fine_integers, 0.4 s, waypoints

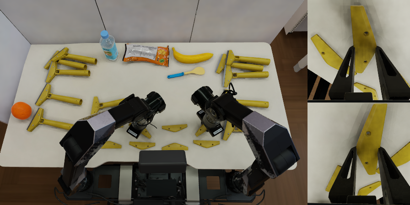R 212 -188 31, 0 1 -100, -86 -51 0, 29. L 204 72 28, -1 0 -100, 85 -53 -1, 29. Camera -3 2 857, 36 2 -93, 1 -100 -2
21166,-18774,3116,-27280,15454,18,2935,20372,7238,2796,-27463,-15137,51,2935

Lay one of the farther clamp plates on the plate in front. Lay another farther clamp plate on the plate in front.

20128,-19013,3167,-31241,2911,-51,1841,19314,7007,3131,-31343,-2261,-47,1825
